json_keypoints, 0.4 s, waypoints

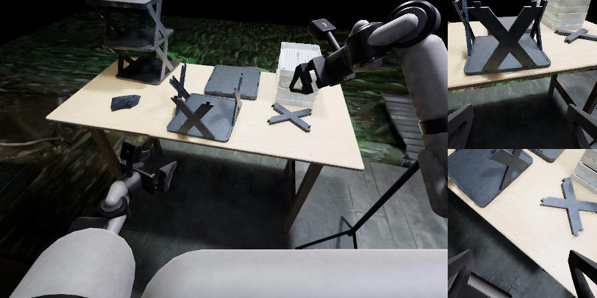R 572 -157 293, 59 30 -75, 46 -89 0, 90. L 471 232 109, 88 -44 -17, -45 -89 0, 89. Base. Camera 61 61 580, 69 -1 -72, 0 -100 1
{"right": {"points": [501.8, -193.3, 383.0, 546.9, -108.4, 292.6, 597.2, -205.8, 292.7]}, "left": {"points": [365.9, 285.6, 130.3, 446.8, 183.6, 109.6, 495.9, 281.0, 109.2]}, "base": [0.0, 0.0, 0.000]}

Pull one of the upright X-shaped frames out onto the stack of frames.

{"right": {"points": [501.8, -193.2, 383.1, 547.0, -108.4, 292.7, 597.1, -205.7, 292.8]}, "left": {"points": [365.9, 285.7, 130.2, 446.9, 183.8, 109.7, 495.9, 281.0, 109.3]}, "base": [15.6, -12.0, 0.016]}
